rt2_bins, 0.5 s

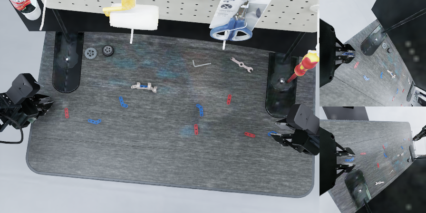R 516 -270 50, 21 54 -82, 93 -36 0, 25. L 541 344 31, 39 -42 -82, -72 -69 1, 10. Camera 258 17 1245, 24 2 -97, 9 -100 0

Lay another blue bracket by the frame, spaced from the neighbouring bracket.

0 128 128 128 128 128 128 194 128 128 129 128 128 128 243
